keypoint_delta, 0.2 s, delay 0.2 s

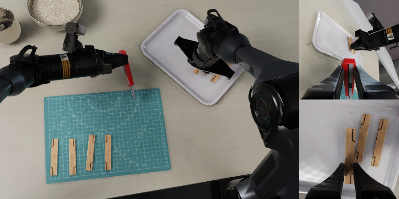R 222 806 392, 15 97 19, 81 -1 -58, 14. L 6 742 366, 91 29 29, 40 -76 -51, 16. Camera 850, 10 94 33, 99 -10 0

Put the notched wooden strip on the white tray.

R511513529518500488493500500 L500498500493512509507487492
